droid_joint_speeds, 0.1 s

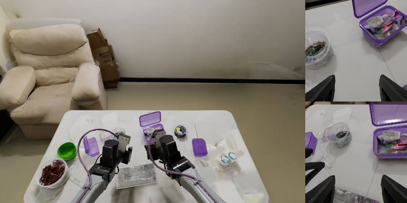R joints 26 69 41 -7 -9 15, 316 -13 191, 66 50 -56, 41 -87 -29, 53. L joints -12 64 32 -6 6 5, 325 116 152, 75 -26 -60, -33 -94 -1, 49. Camera -55 -18 911, 68 0 -73, 0 -100 0

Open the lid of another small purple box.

[-0.25, -0.19, -0.13, -0.09, -0.02, -0.13, 0.39, -0.17, 0.19, 0.15, -0.01, 0.07, 0.03, 0.47]
